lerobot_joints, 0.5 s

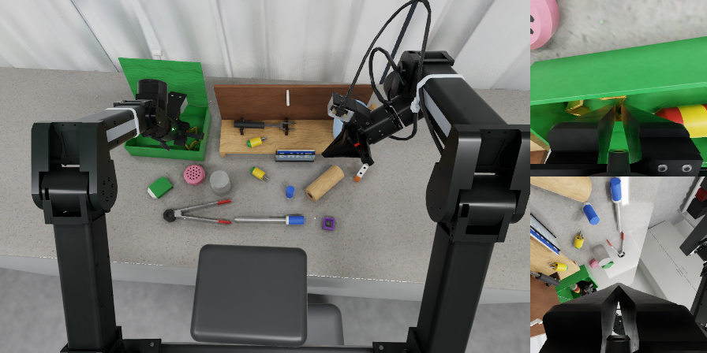R joints -1 135 108 -85 -51 -85, 387 -128 199, -23 77 -60, -88 10 47, 0. L joints -1 146 99 -22 5 13, 528 231 19, 33 -9 -94, 25 97 -1, 6. Camera 90 -10 814, 37 2 -93, 0 -100 -2
{"right_j1.pos": -1.1, "right_j2.pos": 134.7, "right_j3.pos": 108.1, "right_j4.pos": -85.3, "right_j5.pos": -51.3, "right_j6.pos": -84.8, "right_grip.pos": 0, "left_j1.pos": -1.3, "left_j2.pos": 146.5, "left_j3.pos": 98.8, "left_j4.pos": -21.8, "left_j5.pos": 4.6, "left_j6.pos": 13.1, "left_grip.pos": 8}

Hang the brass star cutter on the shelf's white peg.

{"right_j1.pos": -1.1, "right_j2.pos": 134.6, "right_j3.pos": 108.1, "right_j4.pos": -85.3, "right_j5.pos": -51.2, "right_j6.pos": -84.8, "right_grip.pos": 1, "left_j1.pos": -0.1, "left_j2.pos": 138.2, "left_j3.pos": 97.7, "left_j4.pos": -28.8, "left_j5.pos": 4.9, "left_j6.pos": 14.7, "left_grip.pos": 0}
